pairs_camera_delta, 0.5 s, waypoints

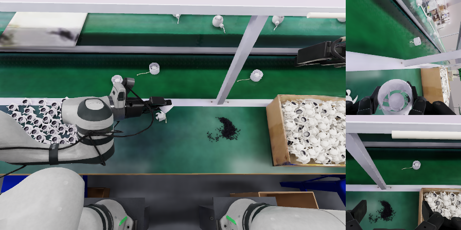R 324 -119 399, -1 -10 99, 100 2 2, 89. L -27 -41 705, 85 -10 51, 47 -27 -84, 52. Camera 720, 2 -43 -90

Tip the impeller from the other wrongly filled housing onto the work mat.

R: grip=+1 | L: position x=+7 y=-38 z=+34 rotation rx=+29.4 ry=-3.7 rz=+21.5 grip=-40
